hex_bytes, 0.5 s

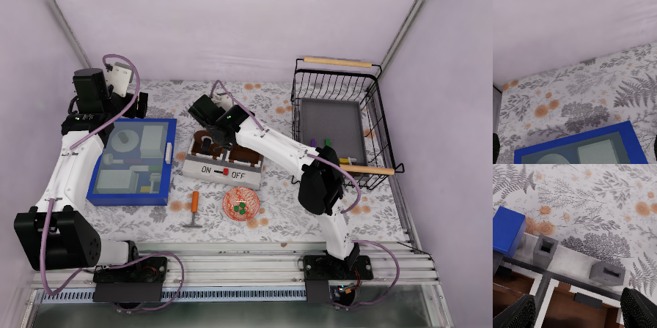R -17 735 560, 11 72 69, 96 -25 11, 51. L -307 630 587, 5 47 88, 97 19 -16, 94. Camera 937, 3 87 50, 100 -4 0

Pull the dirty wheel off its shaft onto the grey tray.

6E75527AC7F29B8A69713800800800800800800000
